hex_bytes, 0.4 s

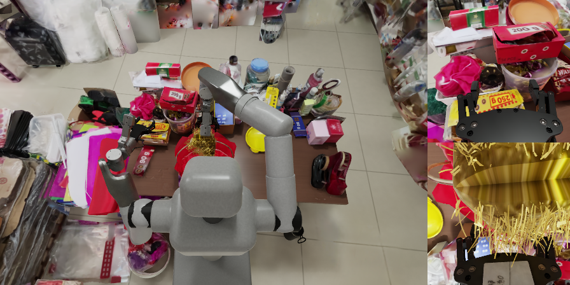R -22 958 588, -1 99 -14, -100 -1 2, 69. L -314 971 634, 28 27 92, 96 1 -29, 70. Camera 1239, 1 88 47, 100 -1 0

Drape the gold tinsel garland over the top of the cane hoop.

80F7FC73081C76B855000800800800800800800000
